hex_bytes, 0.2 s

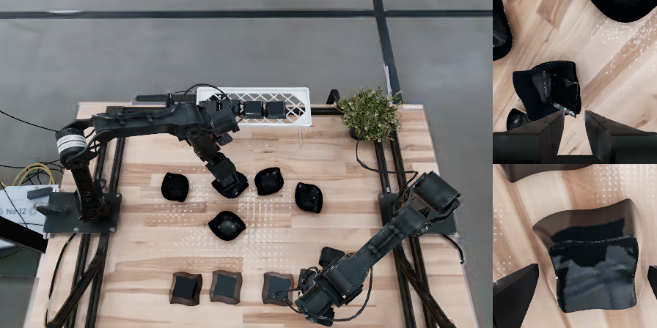R 207 1014 86, -1 100 0, 29 0 96, 79. L -90 937 423, 19 98 -4, -59 15 80, 21. Camera 1049, 0 91 41, 100 0 0

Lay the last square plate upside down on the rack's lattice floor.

8387FD6EF82D80D7FB0007FF8047FE804805810B9D
